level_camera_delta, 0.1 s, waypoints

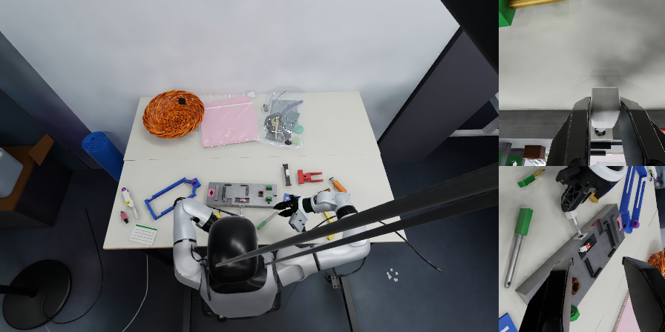R 89 881 313, -81 58 4, -54 -77 34, 32. L -50 1021 324, 3 86 51, -100 1 4, 16. Camera 1046, -1 87 49, 100 2 0

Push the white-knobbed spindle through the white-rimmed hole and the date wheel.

R500500500501500500499 L500501506500501500484
